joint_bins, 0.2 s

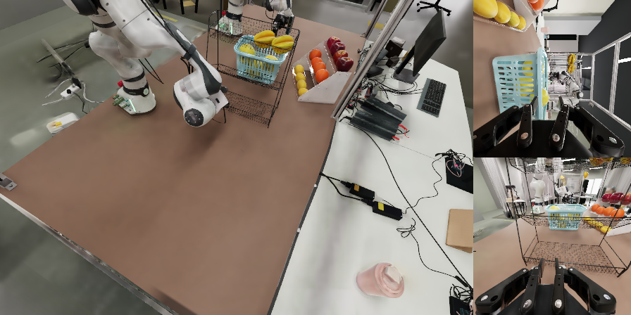R joints -59 22 47 -133 43 109 -142, 425 -410 164, -21 86 -46, 97 24 0, 27. L joints 58 22 -49 -149 -80 104 71, 400 313 212, 11 -99 0, 1 0 100, 52. Camera 862 -1146 877, -22 53 -82, 88 47 7

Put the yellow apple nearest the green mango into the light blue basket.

128 128 128 128 128 128 128 78 130 124 128 128 128 124 126 152
